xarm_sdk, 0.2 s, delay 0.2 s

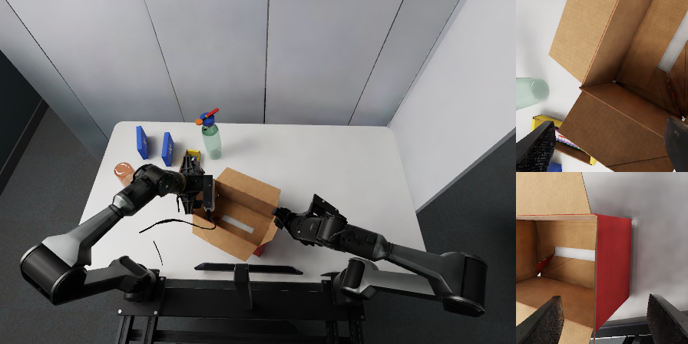R 136 -121 196, 39 34 -86, -36 -80 -48, 59. L 253 140 204, 40 -26 -88, -91 -9 -39, 78. Camera -158 -40 978, 51 1 -86, 2 -100 0
right.set_servo_cartesian([136.4, -120.9, 195.5, -150.7, -10.7, -30.3])
right.set_gripper_position(539)
left.set_servo_cartesian([252.9, 139.9, 203.9, -155.9, -15.8, -91.1])
left.set_gripper_position(705)

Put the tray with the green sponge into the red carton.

right.set_servo_cartesian([158.6, -168.2, 222.2, -152.3, -20.9, -22.9])
right.set_gripper_position(545)
left.set_servo_cartesian([286.8, 152.5, 226.3, -154.0, -22.8, -79.0])
left.set_gripper_position(710)
